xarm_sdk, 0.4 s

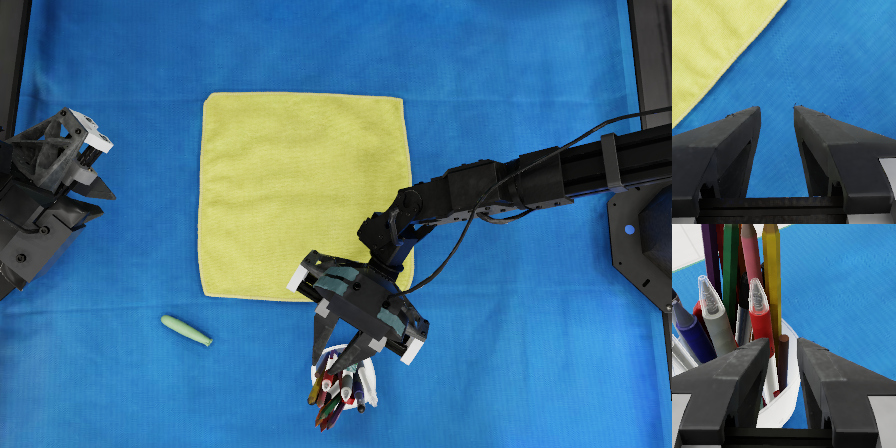R -164 3 112, -72 46 -52, 52 85 4, 14. L 0 250 168, 0 -37 -93, -70 66 -27, 17. Camera -162 4 791, 22 -1 -98, 1 -100 2
right.set_servo_cartesian([-163.6, 3.4, 112.3, 175.8, -58.5, 152.0])
right.set_gripper_position(180)
left.set_servo_cartesian([0.3, 250.4, 167.8, -164.0, -15.2, -137.8])
left.set_gripper_position(216)

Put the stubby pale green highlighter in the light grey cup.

right.set_servo_cartesian([-122.6, -36.9, 144.6, 177.5, -52.3, 153.4])
right.set_gripper_position(174)
left.set_servo_cartesian([-24.8, 242.4, 162.9, -155.6, -10.3, -164.3])
left.set_gripper_position(423)
